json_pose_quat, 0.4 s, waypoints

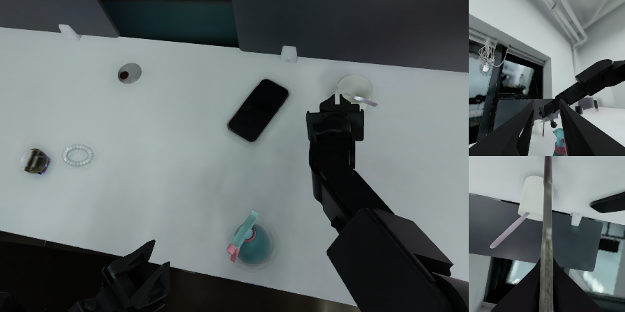R 737 -203 155, 91 -8 -40, 0 98 -18, 9. L 381 71 260, 55 -54 64, -70 -71 0, 39. Camera 326 -126 830, 37 16 -92, 13 -98 -12
{"right": {"position": [0.737, -0.203, 0.155], "rotation": [0.543, -0.046, 0.835, -0.076], "gripper": 0.009}, "left": {"position": [0.381, 0.071, 0.260], "rotation": [0.343, 0.392, -0.159, 0.839], "gripper": 0.039}}

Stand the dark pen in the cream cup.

{"right": {"position": [0.742, -0.199, 0.218], "rotation": [0.540, -0.008, 0.838, -0.079], "gripper": 0.000}, "left": {"gripper": 0.040}}
